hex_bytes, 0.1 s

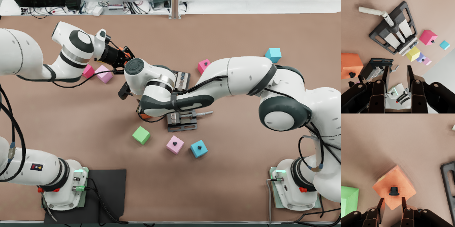R -122 943 393, 2 100 -1, 45 0 89, 31. L -177 841 558, 71 71 1, 53 -54 65, 32. Camera 1035, -1 93 36, 100 1 0

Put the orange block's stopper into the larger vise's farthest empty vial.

8017FE81F800800800A54800800800800800800A6A
